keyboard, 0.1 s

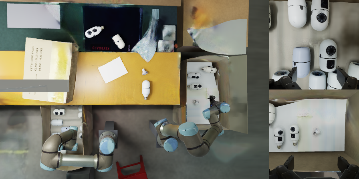R 817 2060 -215, -1 100 0, -1 0 -100, 87. L -493 2477 -594, 1 100 0, 0 0 -100, 79. Camera 2660, 8 100 -4, 100 -8 0

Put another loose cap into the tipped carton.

L> r27 w15 x9
